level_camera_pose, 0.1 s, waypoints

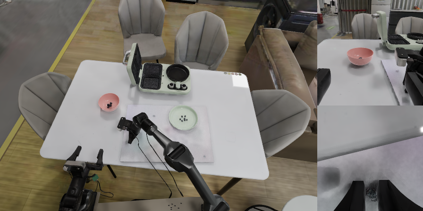R -129 1008 477, -29 95 8, 26 -1 97, 12. L -290 836 310, 12 7 99, 99 2 -12, 84. Camera 1029, 2 83 56, 100 -3 0
R468752369471595508526499597012 L427709328512507599599502488084

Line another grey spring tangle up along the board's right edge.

R470743368472595510526498597008
